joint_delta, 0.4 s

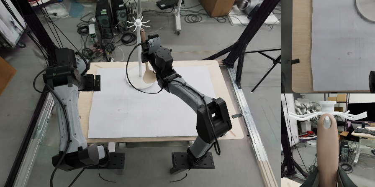R joints 28 97 75 25 4 -1, 484 19 357, 91 41 5, 41 -91 1, 20. L joints 13 76 99 -85 6 10, 270 273 312, 48 0 -88, 2 -100 1, 98. Camera -128 35 897, 51 1 -86, 0 -100 -1

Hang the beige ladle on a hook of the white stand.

R497506500510493502480
